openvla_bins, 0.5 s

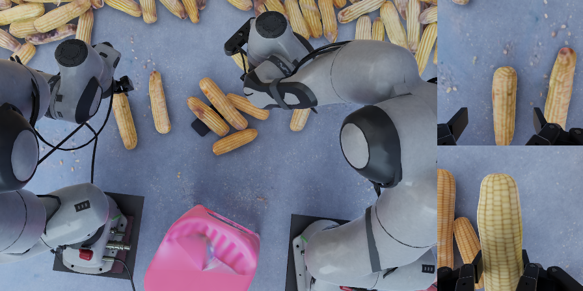R 118 -219 1226, 1 12 99, 70 -71 8, 49. L -315 -143 1200, -1 15 99, 95 -30 5, 83. Camera 1304, 0 -15 -99

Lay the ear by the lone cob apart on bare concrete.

139 105 169 127 127 120 26 128 128 128 128 128 128 241
